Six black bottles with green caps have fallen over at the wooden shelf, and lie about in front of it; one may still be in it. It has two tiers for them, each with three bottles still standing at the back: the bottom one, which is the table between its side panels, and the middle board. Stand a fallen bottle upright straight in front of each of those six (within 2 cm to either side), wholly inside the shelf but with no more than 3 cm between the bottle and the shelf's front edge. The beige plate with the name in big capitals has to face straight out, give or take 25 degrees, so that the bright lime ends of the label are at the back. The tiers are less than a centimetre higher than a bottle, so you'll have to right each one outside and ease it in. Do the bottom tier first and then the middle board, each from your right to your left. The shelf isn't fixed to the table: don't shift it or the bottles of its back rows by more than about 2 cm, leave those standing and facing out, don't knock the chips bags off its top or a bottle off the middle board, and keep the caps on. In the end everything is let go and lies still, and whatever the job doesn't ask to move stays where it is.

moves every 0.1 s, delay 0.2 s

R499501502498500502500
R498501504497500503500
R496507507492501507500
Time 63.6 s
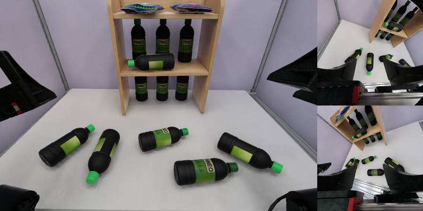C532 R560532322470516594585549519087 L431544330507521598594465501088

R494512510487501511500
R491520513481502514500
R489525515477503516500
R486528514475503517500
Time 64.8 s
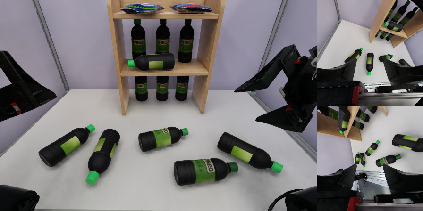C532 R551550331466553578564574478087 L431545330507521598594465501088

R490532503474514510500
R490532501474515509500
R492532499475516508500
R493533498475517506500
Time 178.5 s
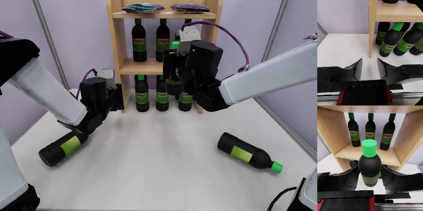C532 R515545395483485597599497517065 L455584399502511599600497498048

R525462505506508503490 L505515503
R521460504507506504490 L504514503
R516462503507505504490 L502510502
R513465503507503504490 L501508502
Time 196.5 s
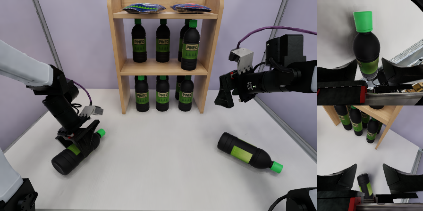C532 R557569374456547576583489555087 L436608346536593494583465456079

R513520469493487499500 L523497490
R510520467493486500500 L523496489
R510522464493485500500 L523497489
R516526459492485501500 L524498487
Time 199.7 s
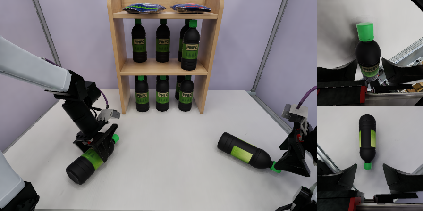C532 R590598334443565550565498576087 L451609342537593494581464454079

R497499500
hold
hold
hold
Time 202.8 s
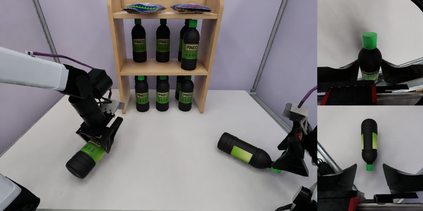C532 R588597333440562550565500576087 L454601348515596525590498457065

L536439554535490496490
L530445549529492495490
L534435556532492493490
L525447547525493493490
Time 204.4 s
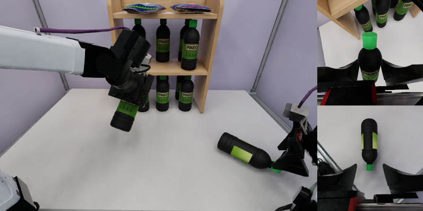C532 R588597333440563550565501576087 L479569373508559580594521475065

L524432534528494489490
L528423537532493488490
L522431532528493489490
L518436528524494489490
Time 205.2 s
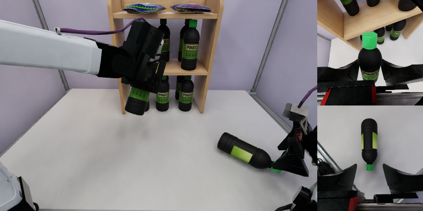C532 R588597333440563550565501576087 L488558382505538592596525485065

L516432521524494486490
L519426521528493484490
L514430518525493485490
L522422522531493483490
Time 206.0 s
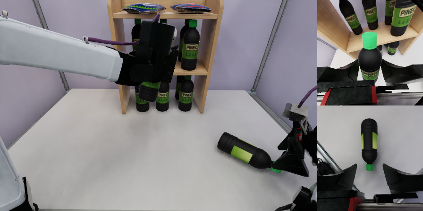C532 R588597333440563550565501576087 L497548389502514599597524495065

L512428510527495481490
L513427509530495480490
L514428507532495479490
L515434506532495480490
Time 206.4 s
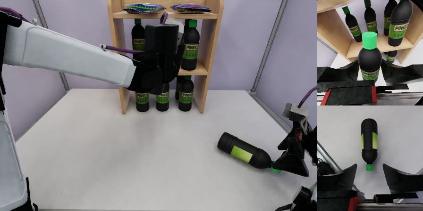C532 R588597333440563550565501576087 L502542393499500600598520501065

L514441504529497481490
L510445500526499483490
L505445498523500484490
L502444500520501484490
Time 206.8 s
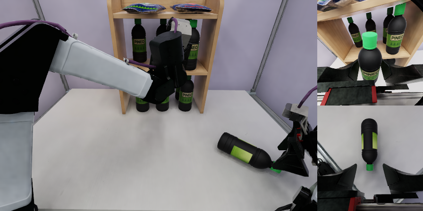C532 R588597333440563550565501576087 L506540395494485599598516509065

L502445502518502484490
L503449504516502486490
L503453505515503487490
L504456503514503489490
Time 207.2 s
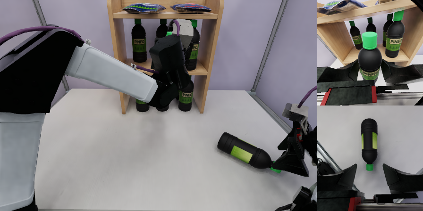C532 R588597333440563550565501576087 L507538396491479597599512511065

L502458501513503489490
L501457500513503489490
L501456500514503489490
L501456500514503489490
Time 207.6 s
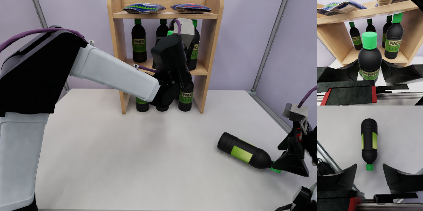C532 R588597333440563550565501576087 L508538397491479597599511512065

L501458500513503489490
L500466499511504491490
L500476499509503493490
L500487499506503496490
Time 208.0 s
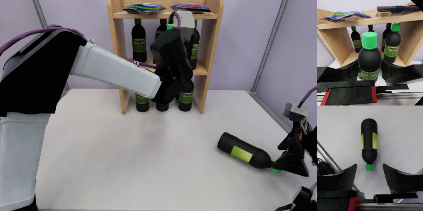C532 R588597333440563550565501576087 L509531397490474596599505512065

L499492500503502498490
L500496500
hold
hold
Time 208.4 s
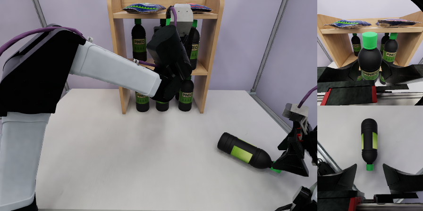C532 R588597333440563550565501576087 L509527397491468594600501510065

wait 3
L499499504502500500490
L499497509504500500490
L498493521510501500490
L498490533515501500490
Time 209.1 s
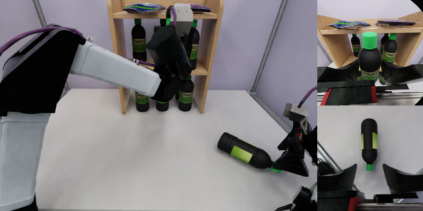C532 R588597333440563550565501576087 L509527397492468594600501509065

L498495543517501501490
L498502547516500502490
L500504534512500502490
L503508525507501502490
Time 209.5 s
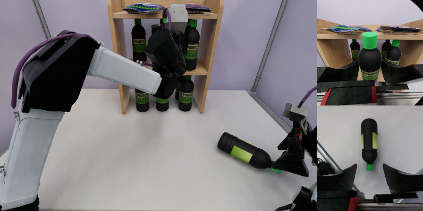C532 R588597333440563550565501576087 L507525407491457590600498509065

L504511518503501501490
L505514515500500501490
L504521516496499502490
L501526516492498502490
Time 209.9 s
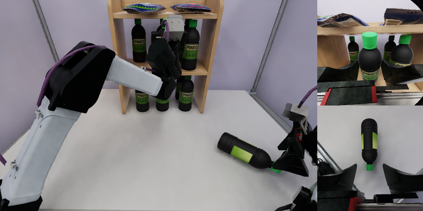C532 R588597333440563550565501576087 L506529417491452588600500510065

L501528515490498502490
L500526515485498501490
L499528517481497501490
L497531519476496501490
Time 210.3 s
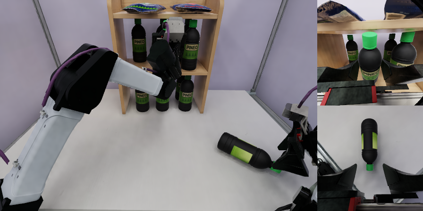C532 R588597333440563550565501576087 L507530419492454588600501509065

L495533519472495501490
L492534517471495501490
L491534516470494501490
L490530513474494501490
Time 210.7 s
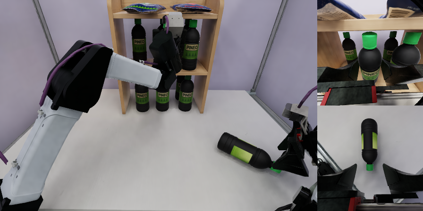C532 R588597333440563550565501576087 L507531424493464593600500508065

L490525511477493501490
L490522506482493501490
L490520504487493502490
L490523502490493503490
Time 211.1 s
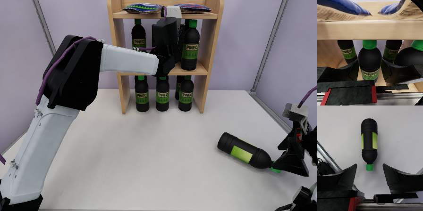C532 R588597333440563550565501576087 L507532429493480598600500507065

L490526501491492504490
L490529501490492505490
L490533501489492506490
L491537501489492507523
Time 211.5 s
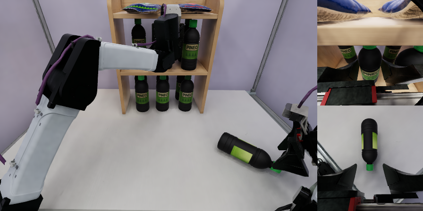C532 R588597333440563550565501576087 L507532429493484599600500507065

L491540501488492508523
L491540501488492508522
L491540501488492508500
L491538495489491507500
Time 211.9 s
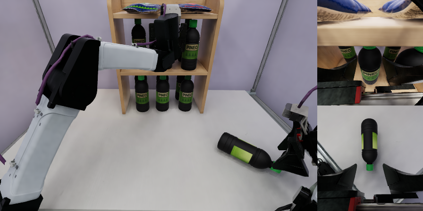C532 R588597333440563550565501576087 L507532429493485599600500507086

L491536489490491507500
L491534474490490506500
L491532460491489506500
L491524453492489505500
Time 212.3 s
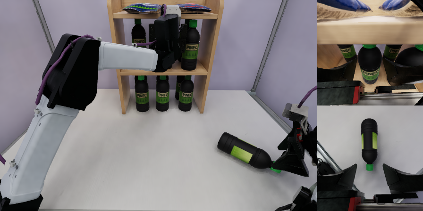C532 R588597333440563550565501576087 L507533429493486599600501507087

L493517461494490504500
L493519467494490505500
L491527473492490507500
L491538476490491509500
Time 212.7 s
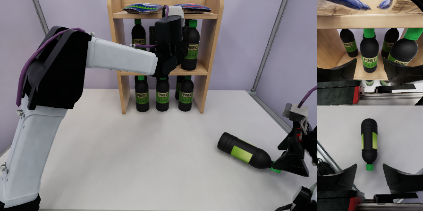C532 R588597333440563550565501576087 L508532418493486599600499507087

L492539477489491510500
L494536478490492509500
L494533480491492509500
L492532482491492509500
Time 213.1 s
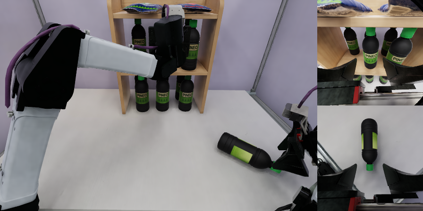C532 R588597333440563550565501576087 L508533413491486599600499509087

L491533484491492510500
L492533484490492510500
L493534484490493510500
L493534486490493510500
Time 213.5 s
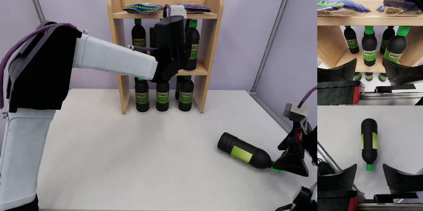C532 R588597333440563550565501576087 L508533409492485599600499508087

L492534489490492510500
L491534492490492510500
L491535493490492510500
L491535493490492510500
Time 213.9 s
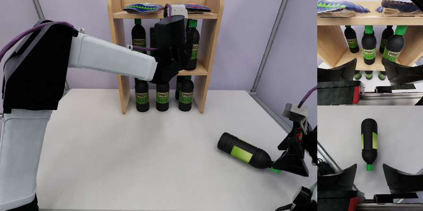C532 R588597333440563550565501576087 L509532407493486599600499507087

L491535493490492510500
L492532494491492509500
L492524496493493507500
L493516498495495505500
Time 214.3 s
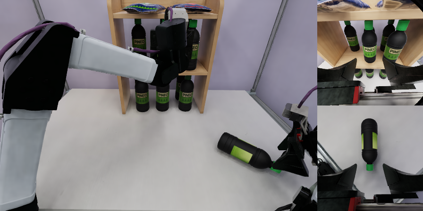C532 R588597333440563550565501576087 L509536406492488599600502509087

L495511500497496503500
L497508501498498502500
L499504501
L501503502
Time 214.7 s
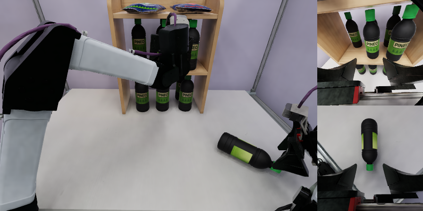C532 R588597333440563550565501576087 L507540405487492599599508513087

L502502502
L502502502
L502502502
L502502501
L502502501
L502502501
L501502501
L501502501
L501502501
L501502501
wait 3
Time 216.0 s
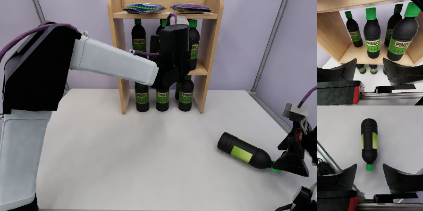C532 R588597333440563550565501576087 L506541405486493599599509514087

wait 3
R498503506503501502500 L503501499500503499500
R496506512507501505500 L505504498500506499500
R491515523511502508500 L510507496500512498500
R488521533515503511500 L515507493501517497500
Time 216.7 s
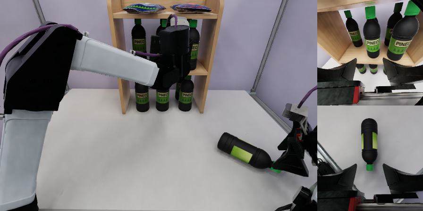C532 R588598333440562550565500576087 L507541405487493599599509514087

R488520536516503511500 L516499492502518495500
R484516533512502508500 L520497485503521492500
R481512530509501504500 L523495479504523490500
R482507523506500502500 L519490480505520490500
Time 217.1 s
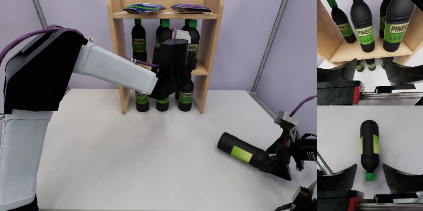C532 R583606338435553555566502575087 L511552404500498600599513500087

R488503518505501502500 L521494479504520491500
R497498517505502501500 L524497477504521491500
R497497514505502501500 L525501474503521492500
R497496511504501502500 L526503472503522492500
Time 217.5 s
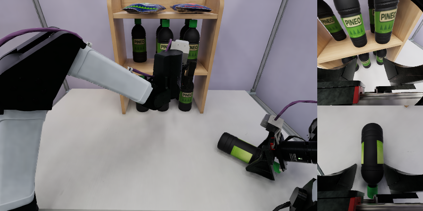C532 R577610341433552554564503577087 L515559400517499598598511483087

R497496508504500502500 L527502472503522491500
R499495508504500501500 L526502473503521491500
R499495507504500501460 L527505472503522492500
R499495507504500501460 L528508472502522492500
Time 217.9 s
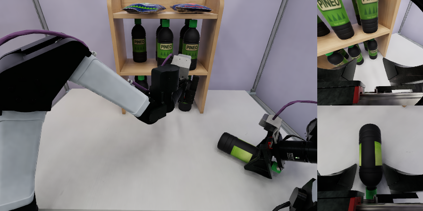C532 R576611342434551555565503576087 L521568393536501593593509464087

R499495506504500501460 L528513472501522493500
R499495506504499501460 L528520471500522495500
R499495505504499501460 L528524470500522496500
R499495505504499501460 L527524470500522496500
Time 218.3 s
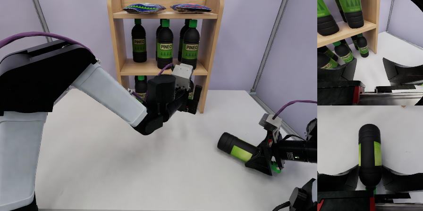C532 R576611343434551555566503575065 L528574386553500585585506447087

R499495505504499501490 L527522469500521495500
R499495504503499501490 L525518471500520495500
R499495503503499501490 L522514473500518495500
R498496503 L519509476501516495500
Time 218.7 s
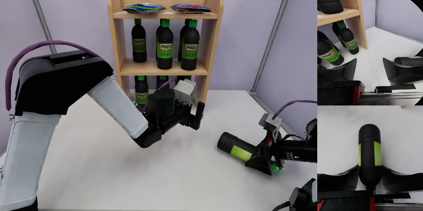C532 R576611343434551556566502575065 L534585378568503573573504432087

R498496502 L514502483501512495500
R498496502 L511501486501510496500
R498496502 L509501488500509497500
R498496502 L508503490500508497500
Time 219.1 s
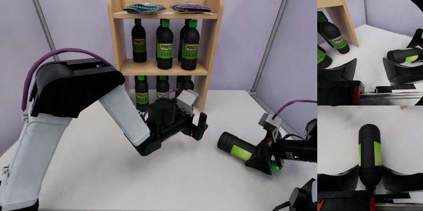C532 R577611344435551556566501576065 L538591373577503563563503423087

R499496502 L506505491499507498500
R499497501 L505505492499506498500
R500498501 L505503493500506498500
L505501493500505498500
